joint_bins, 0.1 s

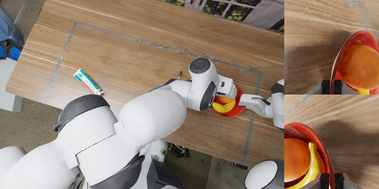R joints -15 35 -11 -111 43 122 -11, 533 -428 72, 0 53 -85, 0 -85 -53, 7. L joints -40 49 -4 -89 -48 151 44, 533 -276 82, -1 -53 -85, -1 -85 53, 5. Camera 291 -10 865, 16 5 -99, 34 -94 0

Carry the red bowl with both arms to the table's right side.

128 129 128 128 128 129 128 7 128 129 128 129 128 129 129 8
